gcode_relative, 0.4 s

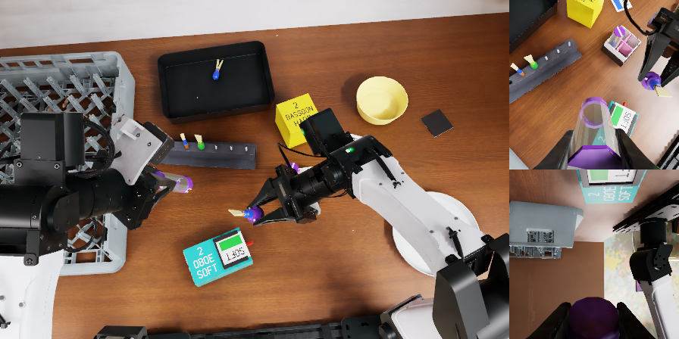R 219 0 181, -23 84 -50, -96 -26 0, 29. L 243 140 324, 36 -52 -78, -70 -70 14, 26. Camera 21 11 915, 36 -2 -93, -8 -100 -1

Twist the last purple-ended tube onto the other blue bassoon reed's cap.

T1 G91 G1 X0.0 Y0.0 Z0.0 A0.0 B0.0 C0.0 S0.0
T2 G91 G1 X-27.7 Y-27.7 Z3.7 A-1.5 B-2.1 C-8.1 S0.0
